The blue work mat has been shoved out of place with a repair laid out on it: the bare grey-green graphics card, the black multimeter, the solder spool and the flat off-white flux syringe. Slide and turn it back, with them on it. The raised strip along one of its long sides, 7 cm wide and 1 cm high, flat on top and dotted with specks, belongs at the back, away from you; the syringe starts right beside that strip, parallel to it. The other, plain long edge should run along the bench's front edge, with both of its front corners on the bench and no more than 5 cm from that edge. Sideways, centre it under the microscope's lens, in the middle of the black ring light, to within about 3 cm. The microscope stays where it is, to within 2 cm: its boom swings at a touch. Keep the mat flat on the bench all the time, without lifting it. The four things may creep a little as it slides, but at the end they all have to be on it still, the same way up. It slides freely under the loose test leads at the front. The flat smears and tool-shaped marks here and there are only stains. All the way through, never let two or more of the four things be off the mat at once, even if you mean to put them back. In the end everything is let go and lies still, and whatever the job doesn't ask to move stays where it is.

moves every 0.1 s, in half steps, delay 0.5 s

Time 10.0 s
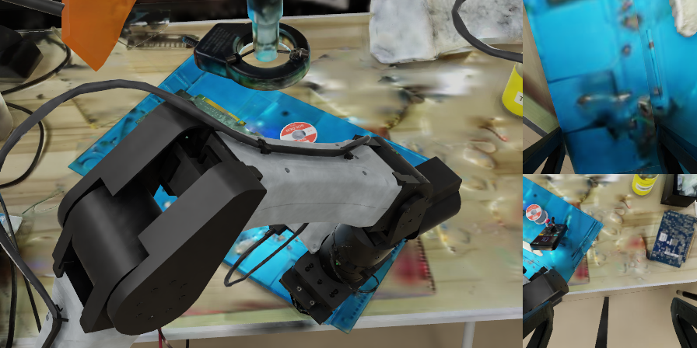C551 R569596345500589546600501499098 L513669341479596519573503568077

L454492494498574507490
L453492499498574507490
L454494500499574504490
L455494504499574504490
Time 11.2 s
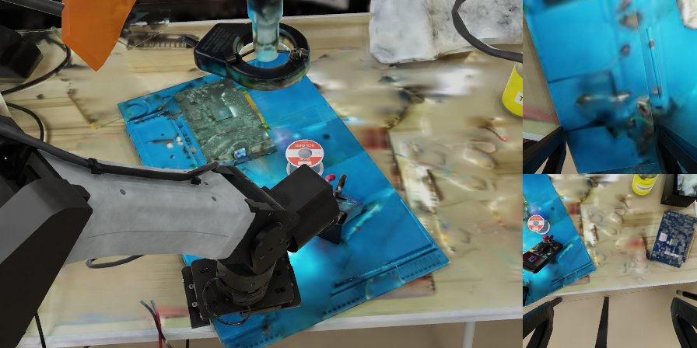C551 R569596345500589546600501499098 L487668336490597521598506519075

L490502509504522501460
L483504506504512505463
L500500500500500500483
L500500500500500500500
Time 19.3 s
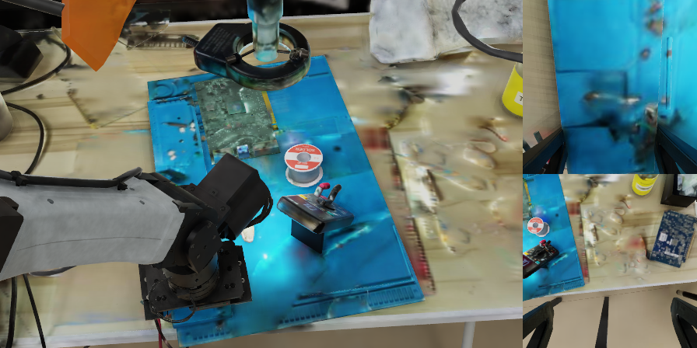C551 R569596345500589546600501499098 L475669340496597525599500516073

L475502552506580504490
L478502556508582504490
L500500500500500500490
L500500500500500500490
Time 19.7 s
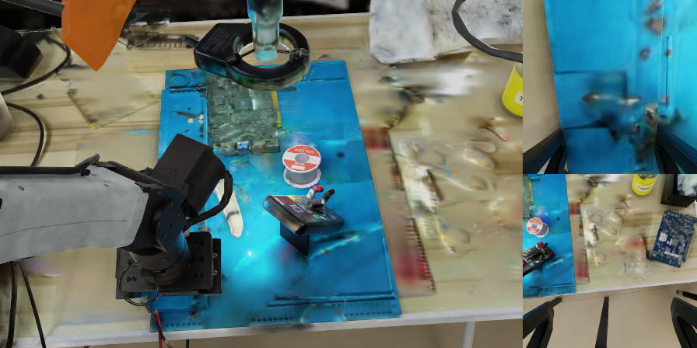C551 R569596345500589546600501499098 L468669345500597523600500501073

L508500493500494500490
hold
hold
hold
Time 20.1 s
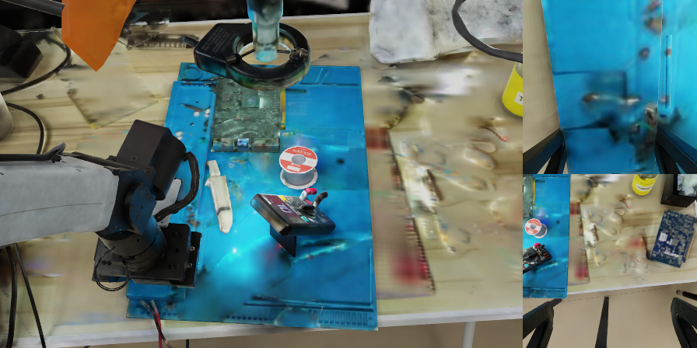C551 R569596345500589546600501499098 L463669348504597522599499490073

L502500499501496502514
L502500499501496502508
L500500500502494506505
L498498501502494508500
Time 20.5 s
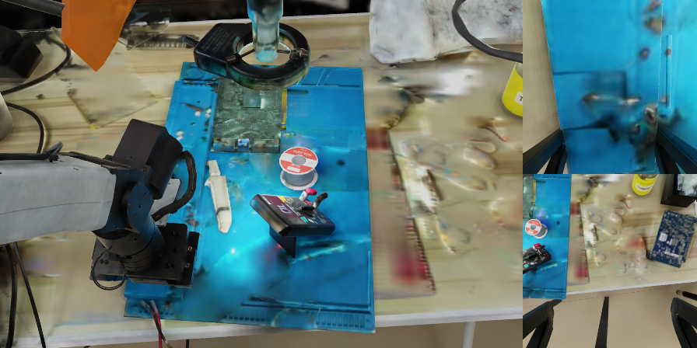C551 R569596345500589546600501499098 L463670348503597522600499491073

L496498501502496508500
L496500501
L497502503
L497502503
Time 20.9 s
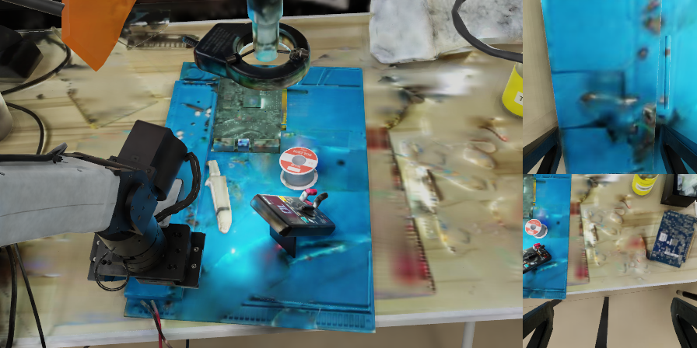C551 R569596345500589546600501499098 L464669348501597523600500492081

L497502503
L497502503
L497502503
L497502503
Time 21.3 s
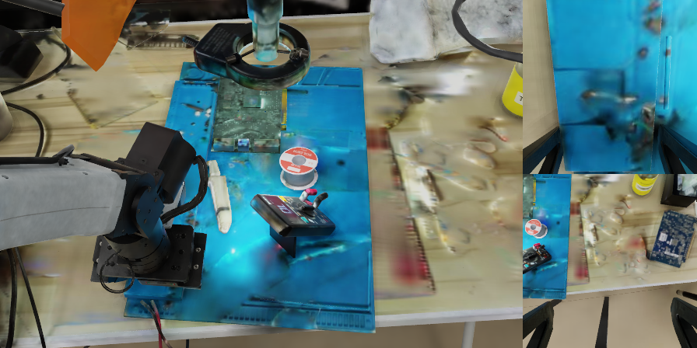C551 R569596345500589546600501499098 L464669347498597524600503494081

L497502503
hold
L499502503500502500473
L499502503500502500473
L501502502499502498482
L503502501499502498482
L503502501499502498482
L507500508501514497490
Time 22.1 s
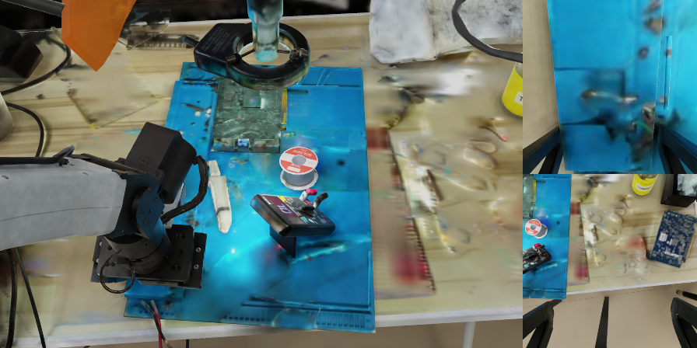C551 R569596345500589546600501499098 L464669347497597524600504495073

L511498513503528495490
L509498522503540495490
L508498531503552495490
L500498540503560497490
L493498551501566497490
L490498558504574499490
L489500563504578499490
L490500566506582500490
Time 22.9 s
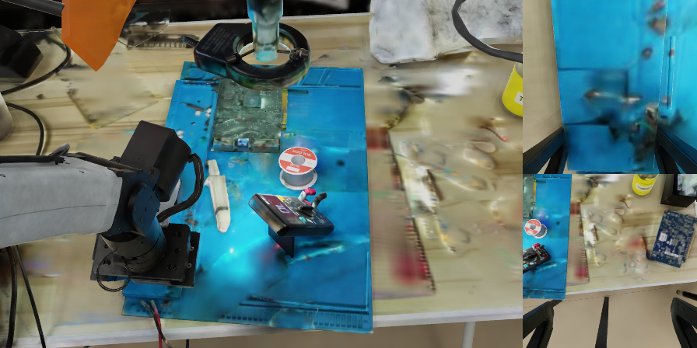C551 R569596345500589546600501499098 L462669348499597524600504492073

L500500500500500500490
L500500500500500500490
L509500489502494499490
L504498494
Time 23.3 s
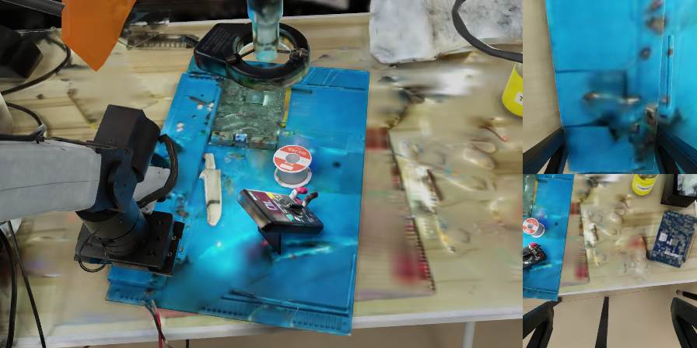C551 R569596345500589546600501499098 L457669354503598522598502481073

L503498495
L503498495
L515498489499514496490
L528500482500530494490
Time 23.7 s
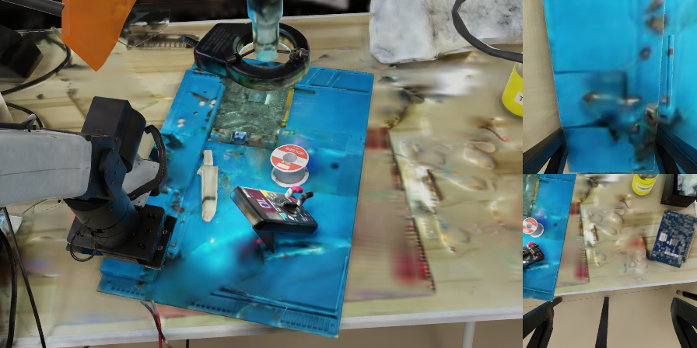C551 R569596345500589546600501499098 L456669355503598521598502478073

L534498487500542494490
L539498491502554493490
L530496507504558494490
L524492522507562496490
L519492534508568498490
L518492541508566498490
L515492546508566498490
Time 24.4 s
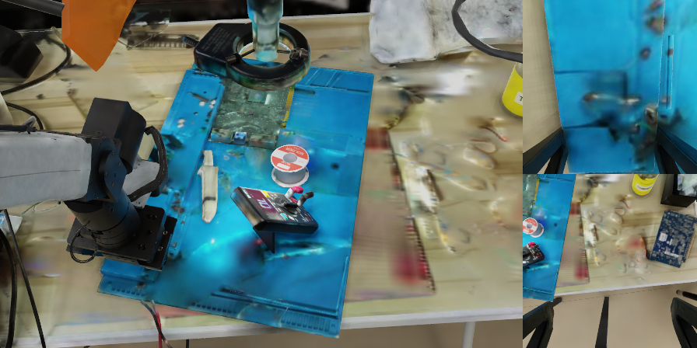C551 R569596345500589546600501499098 L456669355503598521598502478073

L513492546509566497490
L516492547509564497490
L516492547509564497490
L516492547510564499490
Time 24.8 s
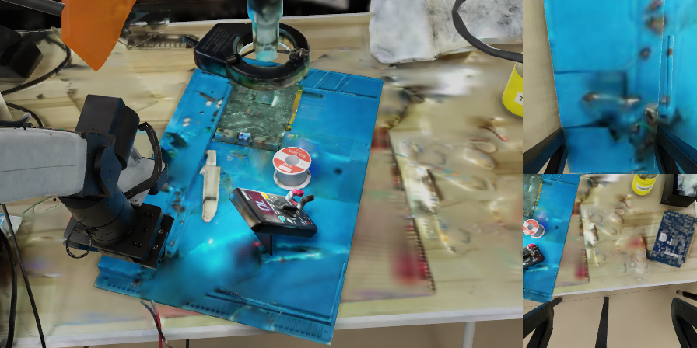C551 R569596345500589546600501499098 L454669357505598521596502471073

L514492550512564498490
L516492549511564496490
L512492551512562498490
L512492551512562498490
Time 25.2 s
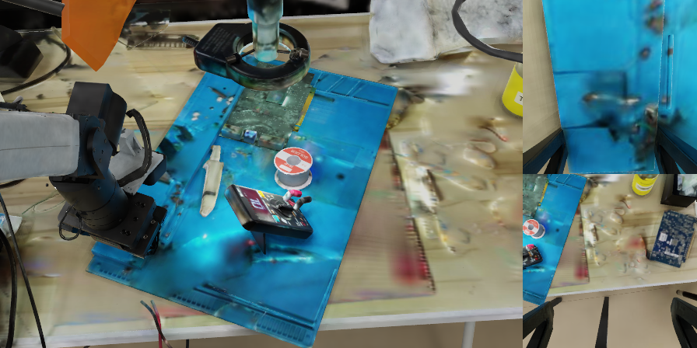C551 R569596345500589546600501499098 L452669362507598520592501461073

L514492550512562498490
L513492553511562496490
L513492553511564496490
L515492552513564496490
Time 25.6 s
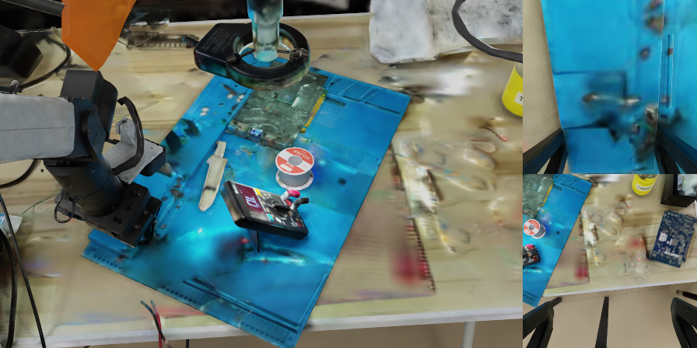C551 R569596345500589546600501499098 L450669366509598518588501452073

L516492549513562496490
L518492549513564496490
L520492548513564496490
L522492548511566496490
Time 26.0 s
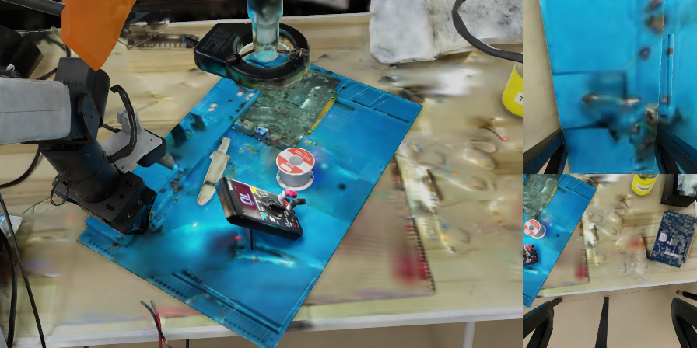C551 R569596345500589546600501499098 L448669371510598517583501444073

L523494545511566496490
L522494541511566494490
L524494534511564494490
L525494530511560494490
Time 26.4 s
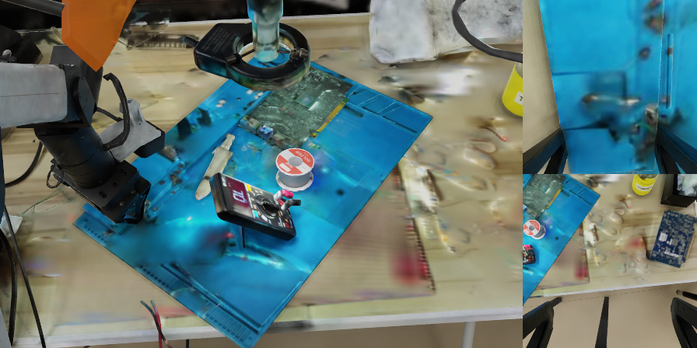C551 R569596345500589546600501499098 L447669376512598516577501436073

L525496525510556492490
L526494521510552492490
L525494517510550492490
L525496513510548492490
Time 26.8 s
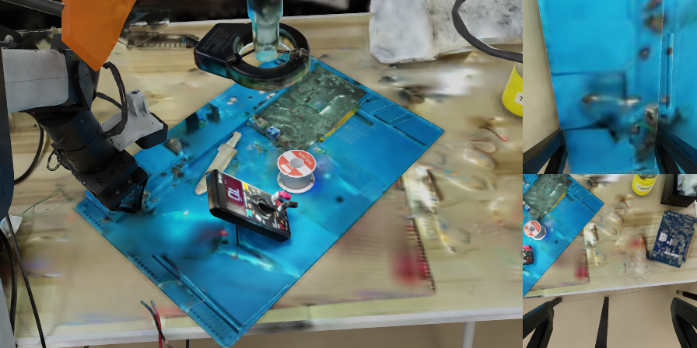C551 R569596345500589546600501499098 L447669381514598514569501428073

L525496511510546492490
L517510501503532497490
L507524489496518499490
L507524489496518499490
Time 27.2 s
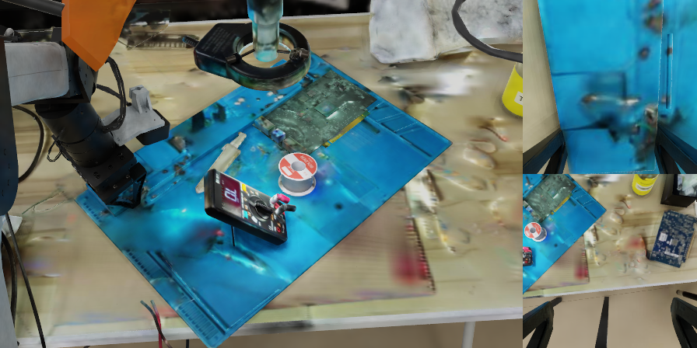C551 R569596345500589546600501499098 L447669383515598513565500424073

L508522491495516497490
L508522491495516497490
L508522491495514497490
L508522491495514497490
L508522491495514497490
L508522491495514497490
L508522491495514497490
L508522491495514497490
L506522492496514499490
L506522492496514499490
L506522492496514499490
L508508493503518497490
L513492496511522494490
L516494499511532494490
L521496501509542495490
L522496510508548498490
L523496518507556496490
L523496526508562498490
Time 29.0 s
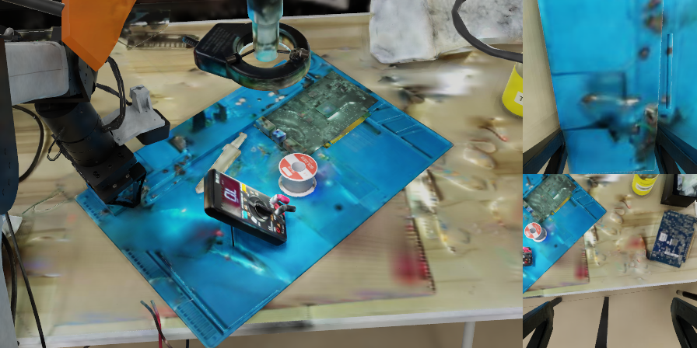C551 R569596345500589546600501499098 L447669383515598513565500424073

L525496525507564496490
L527496525507566496490
L529496524506568494490
L533496523506568494490
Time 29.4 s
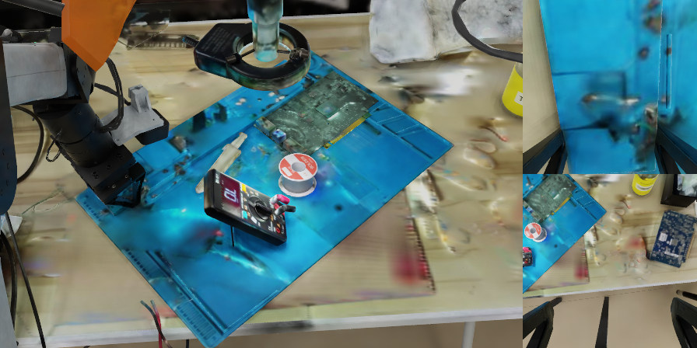C551 R569596345500589546600501499098 L447669384516598513563500423074

L537498522506568492490
L540498519506568492490
L542498518506570492490
L545498517505570490490
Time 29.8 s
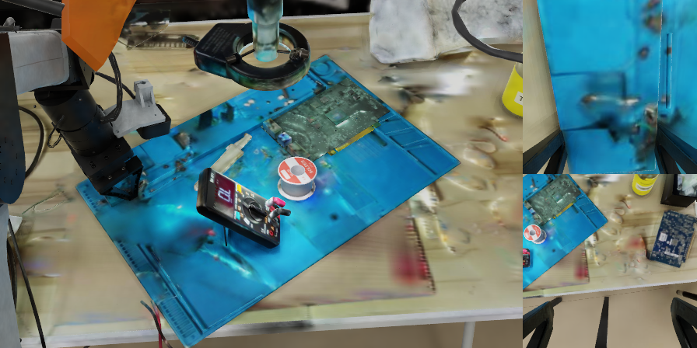C551 R569596345500589546600501499098 L446670388516598510554500416074

L547498516505572490490
L552498512504574488490
L556498509504574488490
L500500500500500500490
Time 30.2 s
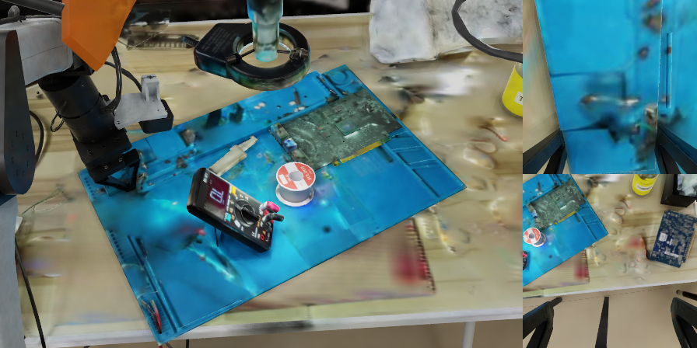C551 R569596345500589546600501499098 L446670392517598508542500409074

L500500500500500500490
L503502489
L504502492
L504502492
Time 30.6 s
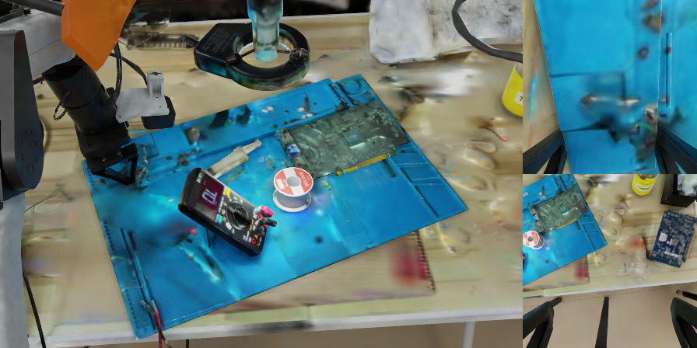C551 R569596345500589546600501499098 L447670395518598506535499406074

L520498489502512493490
L535494486505528490490
L541496484505536490490
L546496485505546490490
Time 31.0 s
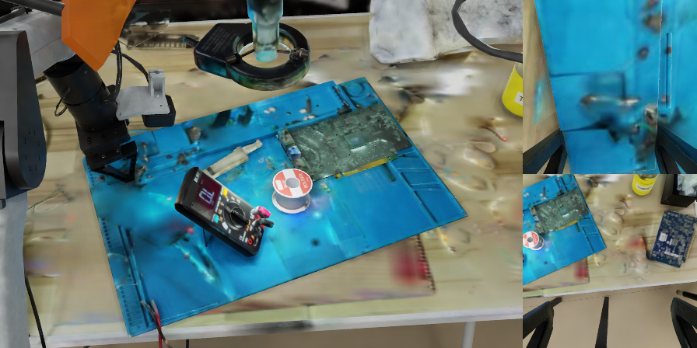C551 R569596345500589546600501499098 L447670395518598506532500405074

L549496490504550488490
L551496496504554488490
L556496498504558488490
L559496500503562489490
L561496499503562489490
L561496499503562489490
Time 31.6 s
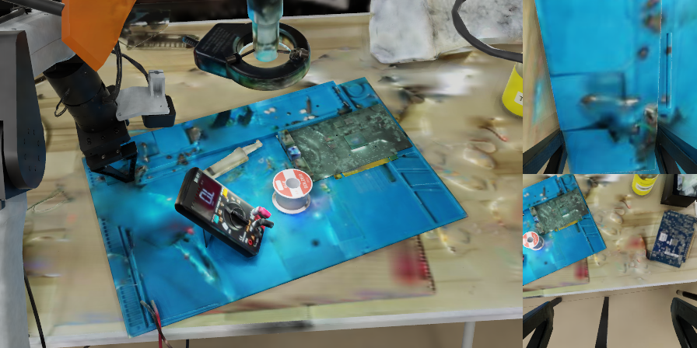C551 R569596345500589546600501499098 L447670395518598506532500405074

L561496495502562487490
L561498495500562487490
L563498492500562487490
L564498490500560487490
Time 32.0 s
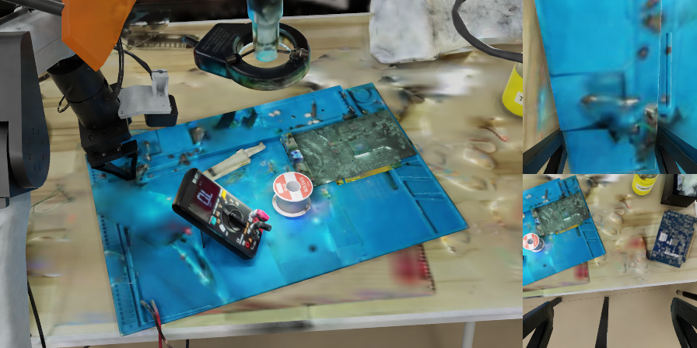C551 R569596345500589546600501499098 L448670397518598505525500403074

L566498484499560485490
L568498484498560486490
L566498483498560486490
L565498481497558484490
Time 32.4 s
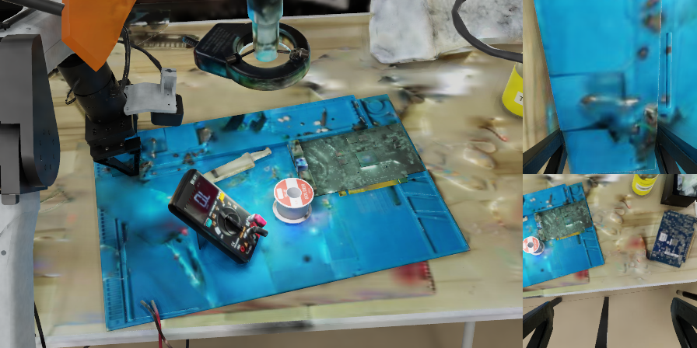C551 R569596345500589546600501499098 L450670399518598503516500401074

L562498477497554484490
L560498476497552484490
L557498475497548484490
L554498474497546484490
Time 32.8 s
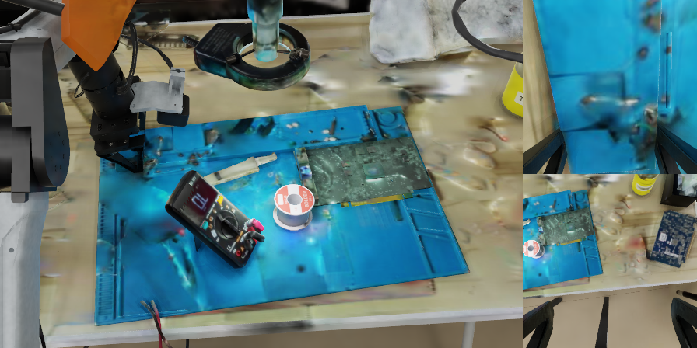C551 R569596345500589546600501499098 L452670400518598501507500400074

L551498475497544484490
L547498476497542484490
L525516479494524487490
L501534485491504492490
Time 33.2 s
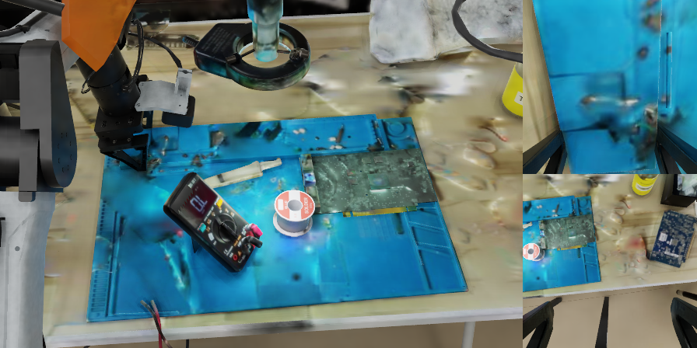C551 R569596345500589546600501499098 L454670401518598500501500400074

L502532487491502492490
L502532487491502492490
L506532487491502492490
L504530488491500492490
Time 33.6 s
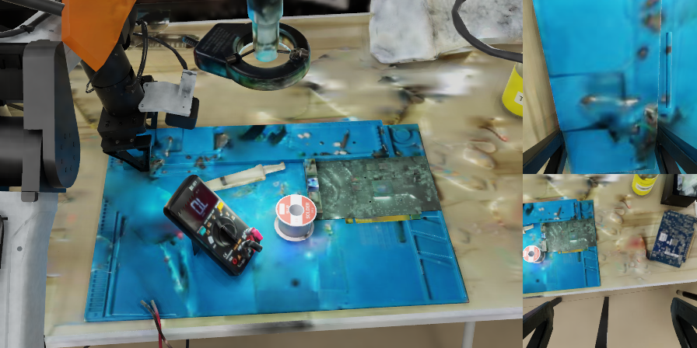C551 R569596345500589546600501499098 L455670400518598500499500400074

L505530490491502492490
L505530490491502492490
L504530488491502492490
L504530488491502492490
L504530488491502492490
L504530488491500492490
L504530488491502492490
L504530488491502492490
L505516490496498495525
L504502492499496498525
L503502491497496499519
L503508472487496498500
L501502472489494493500
L499498473492494488500
L501486472498494475500
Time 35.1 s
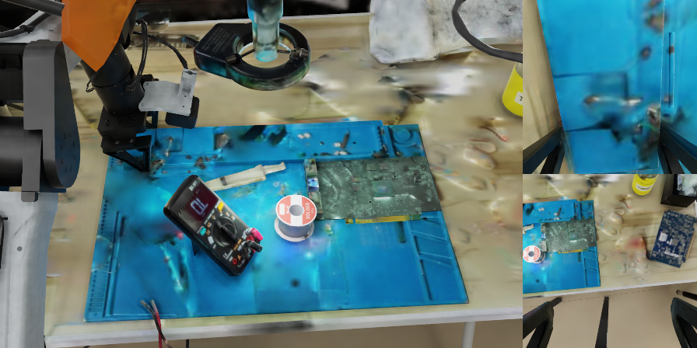C551 R569596345500589546600501499098 L455669403518598504498505400097

L501474472500496462500
L499464473503494453500
L499454479507494449500
L501446485512496448500
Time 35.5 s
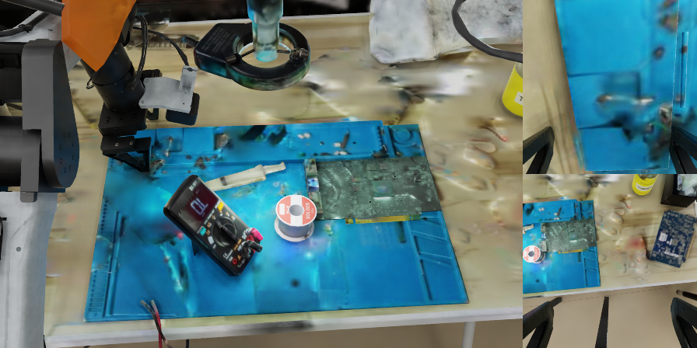C551 R569596345500589546600501499098 L455669403518598505498506400097

L503436495519496448500
L503430503521498449500
L503426509522498453500
L506428513522498459500
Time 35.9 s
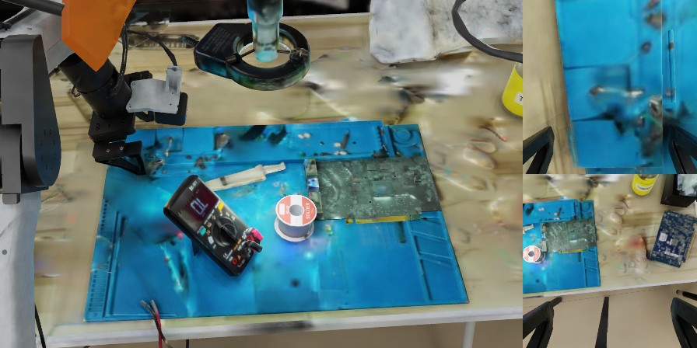C551 R569596345500589546600501499098 L453668400533594508501508400097

L510432511518498467500
L514436510515498476500
L514438510513496481500
L513442508511496484500
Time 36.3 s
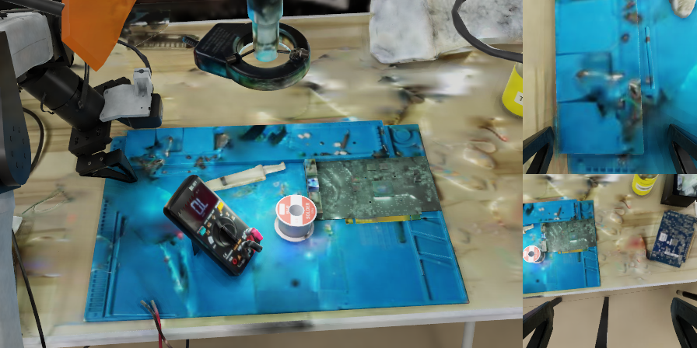C551 R569596345500589546600501499098 L450667398550586511504511401097

L511444507510496484500
L509444508510496486500
L509446508508496487500
L509446508508494487500
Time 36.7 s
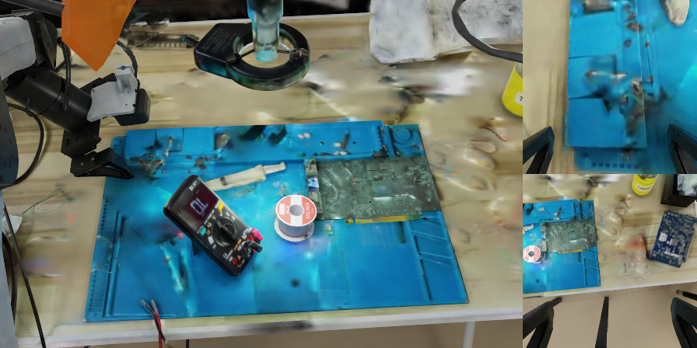C551 R569596345500589546600501499098 L450665399556581514504515401097

L508446506508494487500
L508446506508494487500
L508446506508494487500
L509444508508494487500
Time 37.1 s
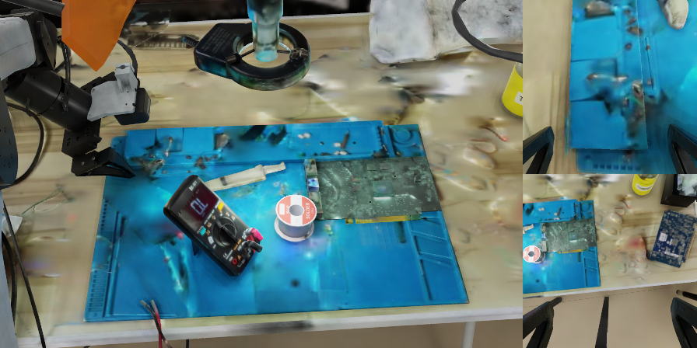C551 R569596345500589546600501499098 L450665399557581515504515401097

L509446508508494487500
L508446506506494485500
L508446506506494485500
L508446506506494485500
L508446506506494487500
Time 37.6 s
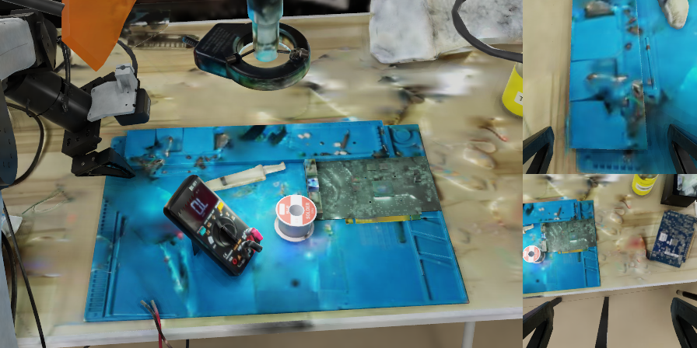C551 R569596345500589546600501499098 L450665399557581515504516401097

L508446506506494487500
L506450504506496487500
L505460503504496488500
L505466503503496489500
L505466503501494491500
L505466503501496491500
L505466503501496491500
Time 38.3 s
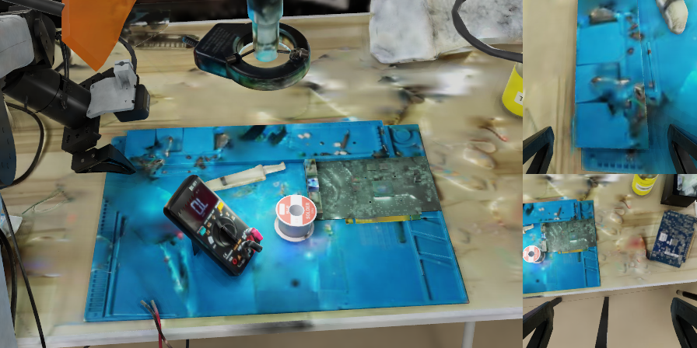C551 R569596345500589546600501499098 L450663399558580517504518402097

L505466503503496491500
L504466505503496491500
L504466505503496491500
L504466505503496491500
L504466505503496491500
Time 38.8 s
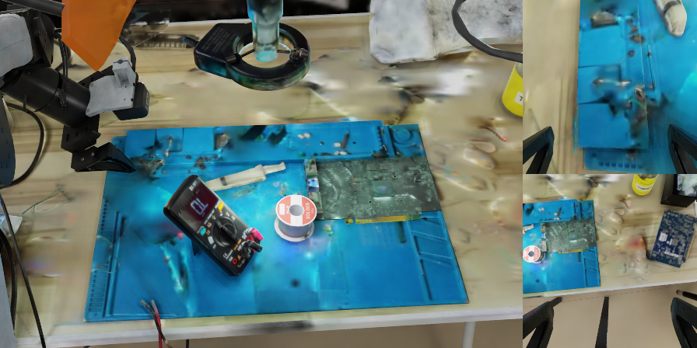C551 R569596345500589546600501499098 L451663399558580517504518402097

L504466505503496491500
L504468505504496492500
L502472506504496494500
L502480506
L501490504
L501496502
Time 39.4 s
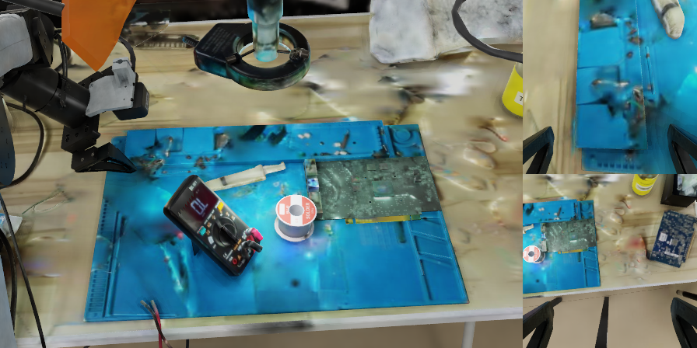C551 R569596345500589546600501499098 L451662399560579517505517402097

hold
L501496502
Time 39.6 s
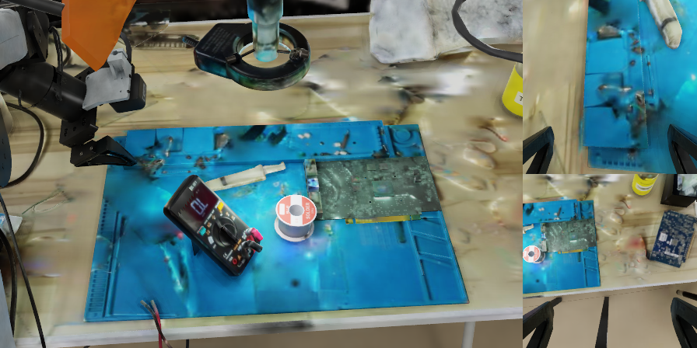C551 R569596345500589546600501499098 L451659399561577519506519402097

done
